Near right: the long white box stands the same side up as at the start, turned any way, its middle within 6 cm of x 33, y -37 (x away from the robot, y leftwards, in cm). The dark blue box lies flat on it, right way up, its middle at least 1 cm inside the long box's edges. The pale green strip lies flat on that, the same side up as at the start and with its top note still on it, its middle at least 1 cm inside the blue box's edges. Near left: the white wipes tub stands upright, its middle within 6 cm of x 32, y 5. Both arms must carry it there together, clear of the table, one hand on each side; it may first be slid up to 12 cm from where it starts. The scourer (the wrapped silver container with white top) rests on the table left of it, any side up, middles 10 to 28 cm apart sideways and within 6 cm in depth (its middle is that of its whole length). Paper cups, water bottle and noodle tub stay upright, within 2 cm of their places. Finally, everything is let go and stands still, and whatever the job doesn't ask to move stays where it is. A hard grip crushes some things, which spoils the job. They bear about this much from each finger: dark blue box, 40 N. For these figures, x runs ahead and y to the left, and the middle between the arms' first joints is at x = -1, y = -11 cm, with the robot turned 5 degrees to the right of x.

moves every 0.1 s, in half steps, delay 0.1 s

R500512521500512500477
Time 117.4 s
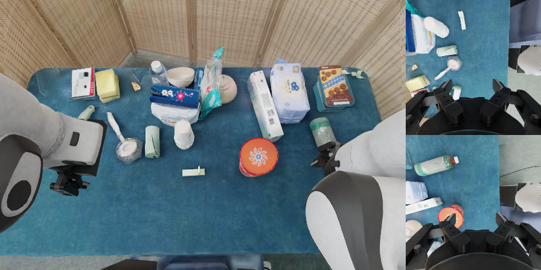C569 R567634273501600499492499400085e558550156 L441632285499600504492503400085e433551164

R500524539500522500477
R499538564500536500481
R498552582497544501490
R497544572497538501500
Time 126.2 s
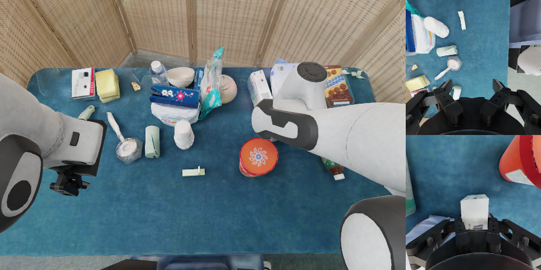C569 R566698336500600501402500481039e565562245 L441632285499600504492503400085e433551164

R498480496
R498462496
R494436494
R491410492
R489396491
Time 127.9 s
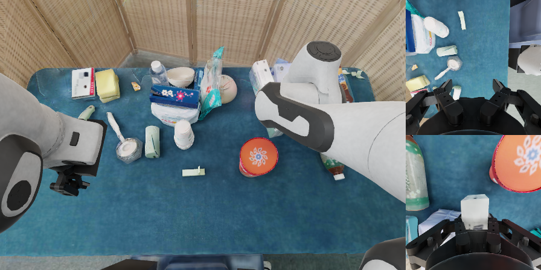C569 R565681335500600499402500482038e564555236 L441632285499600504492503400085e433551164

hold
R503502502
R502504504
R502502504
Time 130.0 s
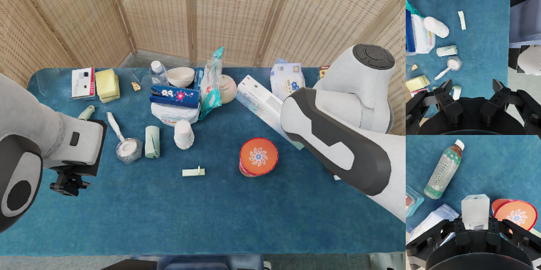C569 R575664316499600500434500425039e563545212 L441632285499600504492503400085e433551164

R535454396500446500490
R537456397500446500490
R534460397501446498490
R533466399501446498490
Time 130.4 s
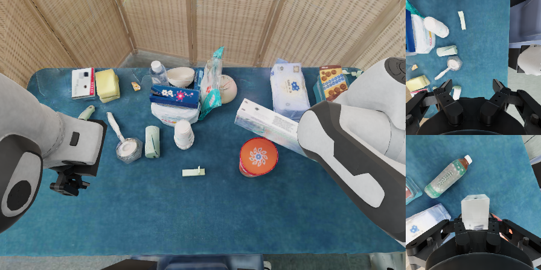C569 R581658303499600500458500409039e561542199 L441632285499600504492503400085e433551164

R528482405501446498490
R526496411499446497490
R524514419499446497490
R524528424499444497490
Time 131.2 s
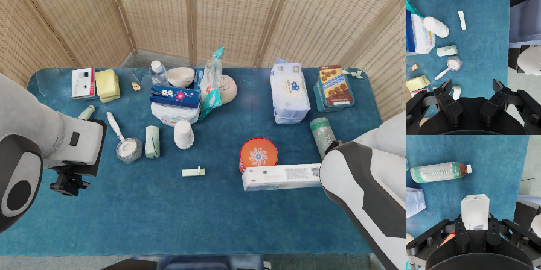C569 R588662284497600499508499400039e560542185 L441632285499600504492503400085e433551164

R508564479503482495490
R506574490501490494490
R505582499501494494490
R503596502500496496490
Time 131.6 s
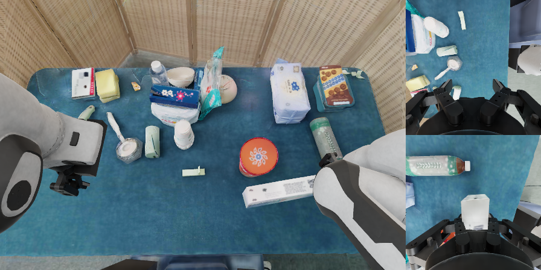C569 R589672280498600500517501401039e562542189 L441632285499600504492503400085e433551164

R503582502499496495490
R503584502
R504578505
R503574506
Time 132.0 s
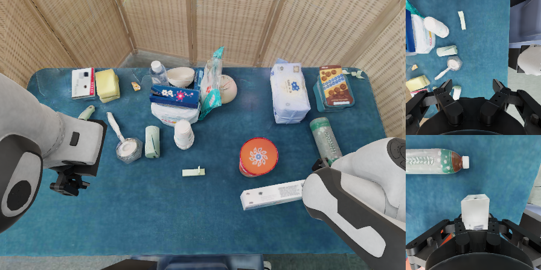C569 R589683280499600500517500402038e564542198 L441632285499600504492503400085e433551164

R502570504
R501558503
R500548504
R500540504
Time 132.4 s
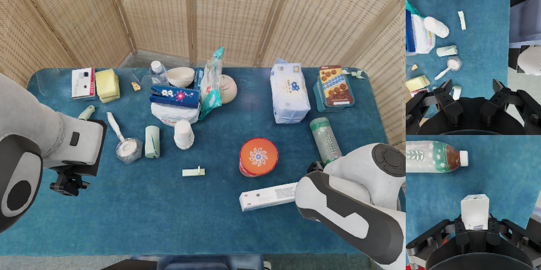C569 R589691280499600499518499402038e566543206 L441632285499600504492503400085e433551164

R499534506
R499530506
R499530506
R498530508
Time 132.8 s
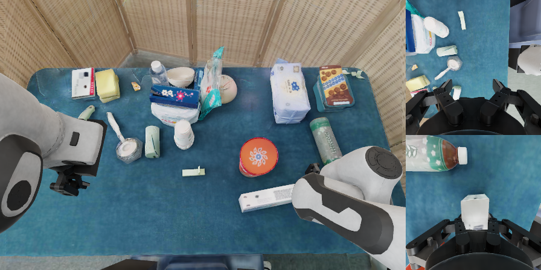C569 R589695279500600499518499402038e567545211 L441632285499600504492503400085e433551164

R498528508
R498524508
R498518508
R498512508
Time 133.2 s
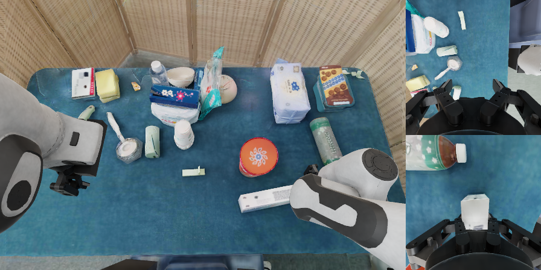C569 R589697279500600499518499402038e567545213 L441632285499600504492503400085e433551164

R497510510
R497510510
R498510508
R499510506
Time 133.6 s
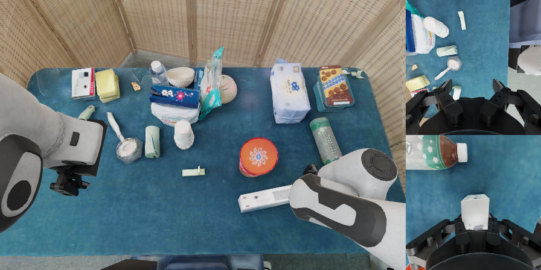C569 R589698280500600499519499402038e567545214 L441632285499600504492503400085e433551164

R500508504
R501506503
hold
hold
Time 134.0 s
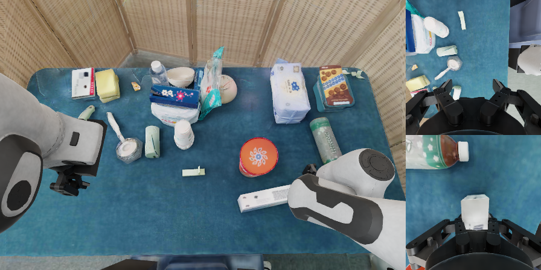C569 R589698280500600500519500402038e567546215 L441632285499600504492503400085e433551164

hold
R500502500500500500540
R500502500500500500540
R500500500500500500540
R499498497499500502534
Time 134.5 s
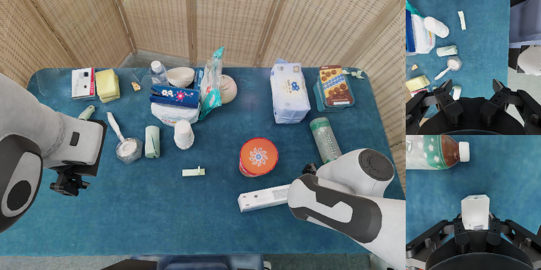C569 R589699281500600500519500402051e567546216 L441632285499600504492503400085e433551164

R498472499499500502525
R498446499500500500516
R486408504500500500507
R472374504
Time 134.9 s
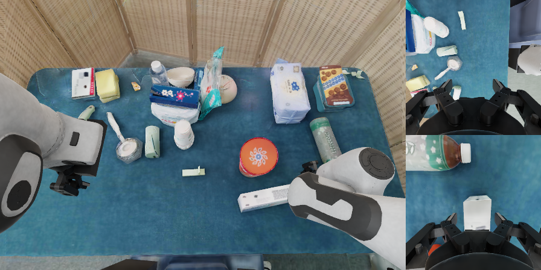C569 R589697282500600500518500402081e566545213 L441632285499600504492503400085e433551164

R442362517
R418364526
R408390527
R411416525
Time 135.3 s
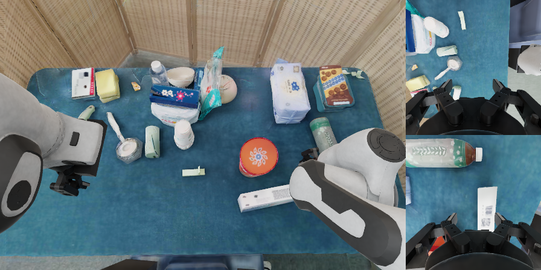C569 R579680289499600502519502402080e563543201 L441632285499600504492503400085e433551164

R420436523495502497500
R451458508494504499500
R452464511494506499500
R448464518494508499500
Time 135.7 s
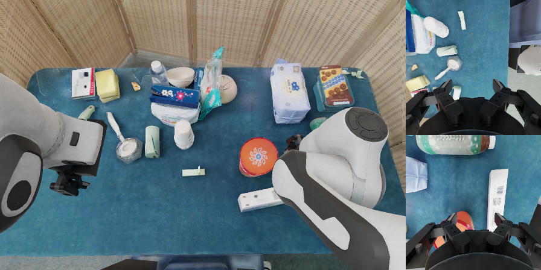C569 R569674294499600503520503402080e561542198 L441632285499600504492503400085e433551164

R434462526494510499500
R447470520494508499500
R445474523494508499500
R443478530492510498500
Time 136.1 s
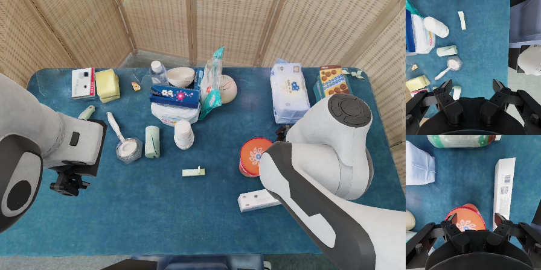C569 R559669300499600503518503402080e559542199 L441632285499600504492503400085e433551164

R435478536492512498500
R450482526492510498500
R448484530492510498500
R446482533492512498500
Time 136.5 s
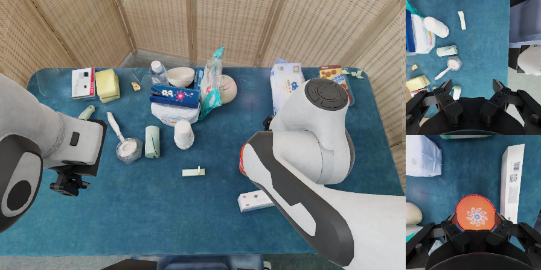C569 R551667305499600503515503401080e558543203 L441632285499600504492503400085e433551164

R437480540494514499500
R453482528494510499500
R451480532492510498500
R448480534492512498500
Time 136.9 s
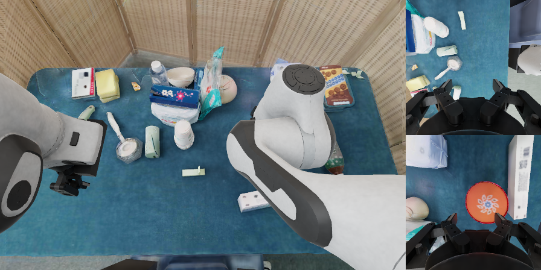C569 R541666312498600503511503401080e557544209 L441632285499600504492503400085e433551164

R438476543493512496500
R454480531493510496500
R453480533494510494500
R453478537494510494500
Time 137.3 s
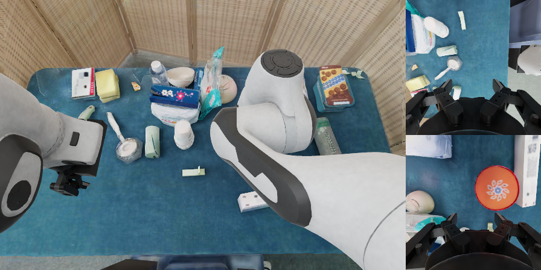C569 R532664317497600502508502400080e556545214 L441632285499600504492503400085e433551164

R446474545495512493500
R464478534495508493500
R462478538495508493500
R458478540493510492500
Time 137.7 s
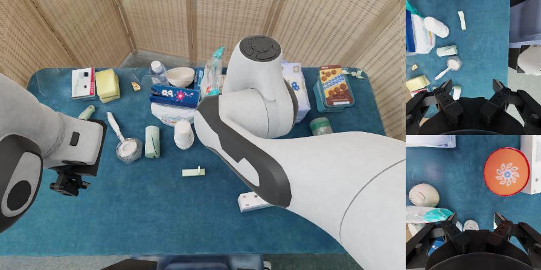C569 R521663324496600502504502400080e554548220 L441632285499600504492503400085e433551164

R448474549494512490500
R463476539496510491500
R460474541496508491500
R459474546496510491500
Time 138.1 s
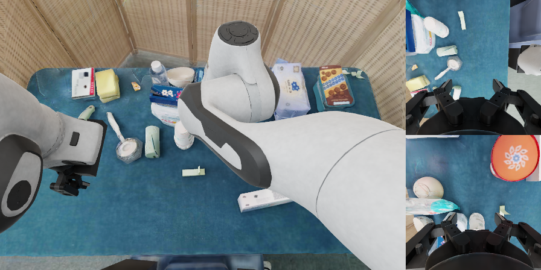C569 R512662330495600501500501400080e551551227 L441632285499600504492503400085e433551164

R451470552496510491500
R466472543497508489500
R462474545497510489500
R458472548497510489500
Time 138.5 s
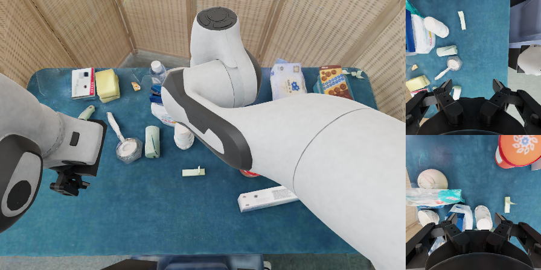C569 R504660335496600501498501400080e549554232 L441632285499600504492503400085e433551164

R449468556498512492500
R465470544498510492500
R465470549499510490500
R467470548499510490500
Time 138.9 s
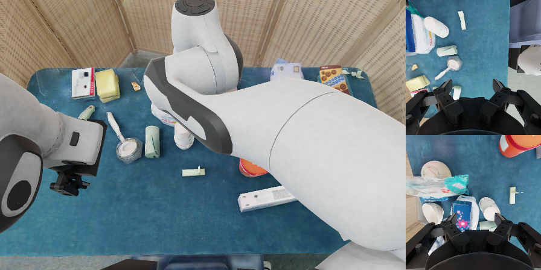C569 R494659342496600500494500400080e545559239 L441632285499600504492503400085e433551164

R466468550499510490500
R468468546499510490500
R483470537499508490500
R490470533499508490500
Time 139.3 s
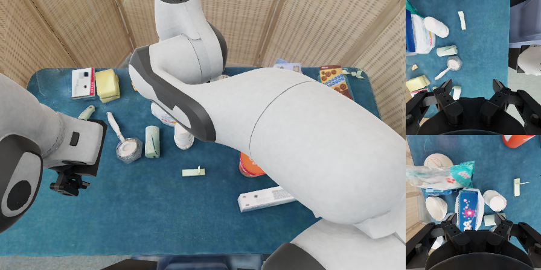C569 R486658347496600500492499400080e542564244 L441632285499600504492503400085e433551164

R497470529499508490500
R500470528501508491500
R504470525501506491500
R505470524501506491500
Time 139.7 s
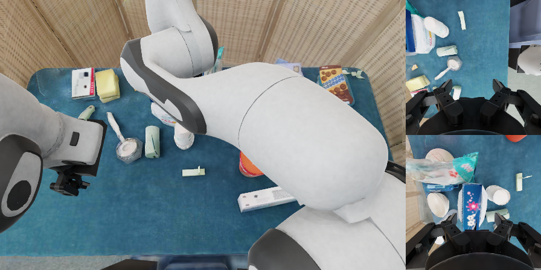C569 R483658350496600499490499400080e540567246 L441632285499600504492503400085e433551164

R507468520502506489500
R507468520502506489500
R508468518502506489500
R512468516501506491500
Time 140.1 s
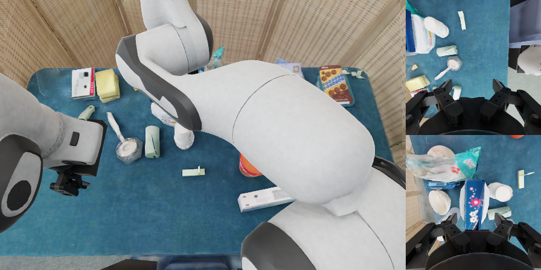C569 R480657352496600500490499401080e539569248 L441632285499600504492503400085e433551164

R518470513501506491500
R522470510501506491500
R523470509499506490500
R524470507500506488500
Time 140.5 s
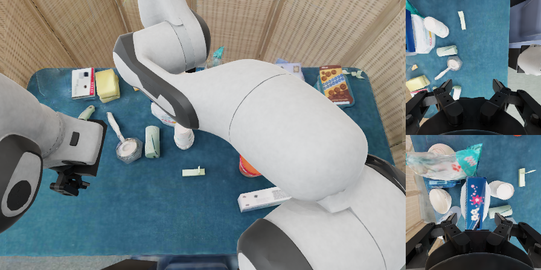C569 R479657352495600499489499401080e538570249 L441632285499600504492503400085e433551164

R524470507502506489500
R519474507502504492500
R512482503
R508490498
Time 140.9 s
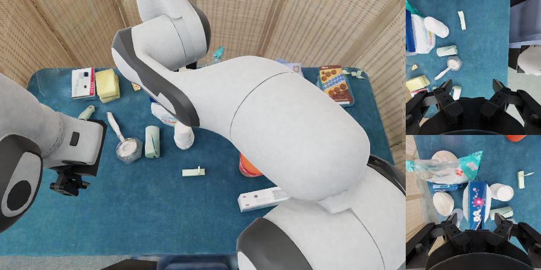C569 R481654354499600500487500401080e538570249 L441632285499600504492503400085e433551164

R505496496
R503500495
R500500496
R500500496
R500500496
R500500496
R500500496
R500500496
R500500496
R502500497
R502500497
hold
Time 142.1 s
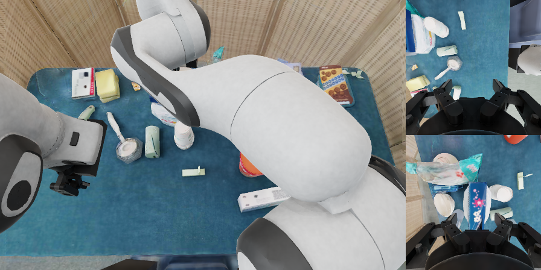C569 R482653354500600500487500401080e538570249 L441632285499600504492503400085e433551164

hold
hold
hold
hold
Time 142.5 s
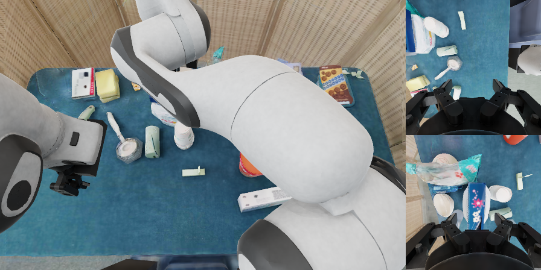C569 R482653353500600500487500401080e538570249 L441632285499600504492503400085e433551164

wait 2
R497524501499502502500
R496546500
R493568500499504502500
R489578503
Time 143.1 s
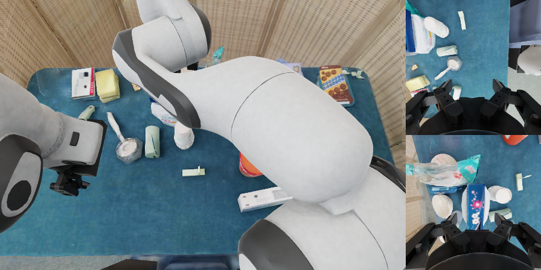C569 R482657352501600499487499401080e538570249 L441632285499600504492503400085e433551164

R490578506
R489568510
R493556512
R494546515
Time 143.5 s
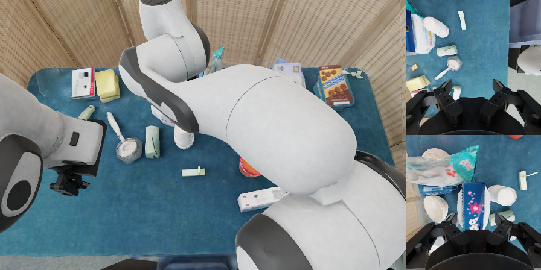C569 R482666351500600498486498401080e538572250 L441632285499600504492503400085e433551164

R495538516
R495534516
R495532516
R497532517
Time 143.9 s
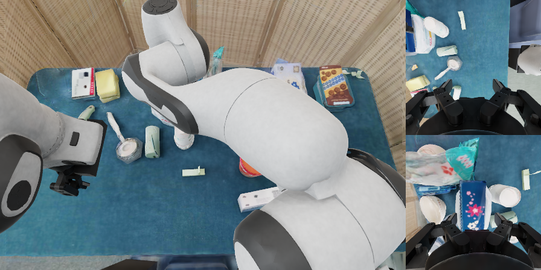C569 R481670351500600498486498401080e538573251 L441632285499600504492503400085e433551164

R497532517
R497530517
R497524517
R497518517
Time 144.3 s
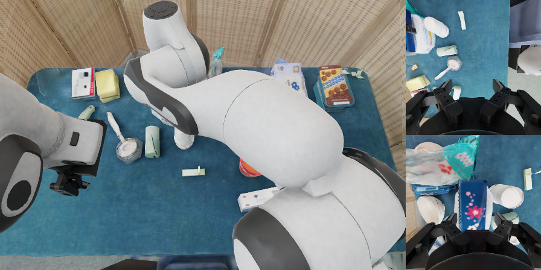C569 R481673351500600497486497401080e538574252 L441632285499600504492503400085e433551164

R497514517
R497512517
R496512514
R496508511
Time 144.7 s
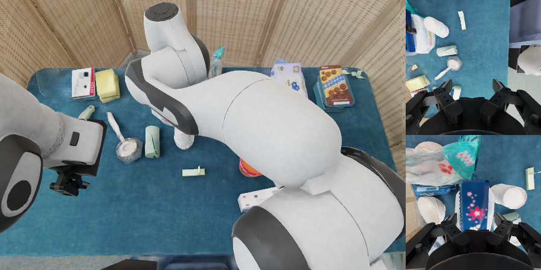C569 R482674352499600499485498401080e537574252 L441632285499600504492503400085e433551164

R495504509
R494500506
R494496506
R495496504
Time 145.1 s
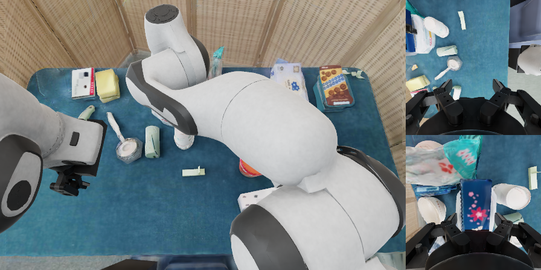C569 R481675352500600499485499401080e537575253 L441632285499600504492503400085e433551164

hold
hold
hold
R504500498
